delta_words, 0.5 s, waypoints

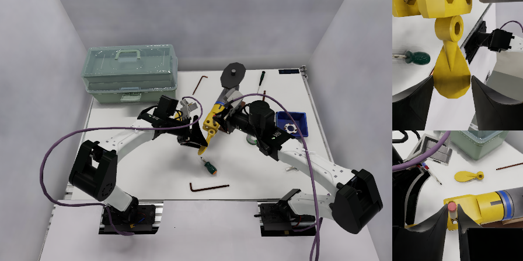R 57 707 468, -77 22 60, 62 0 79, 12. L 2 788 395, 85 52 -1, 50 -82 -28, 52. Camera 946, -2 87 50, 100 2 0

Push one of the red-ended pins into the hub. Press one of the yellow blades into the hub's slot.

R right 8 down 5 near 4 tipaway 3 tipleft 4 close 12 L right 2 down 3 away 10 tipleft 1 close 41
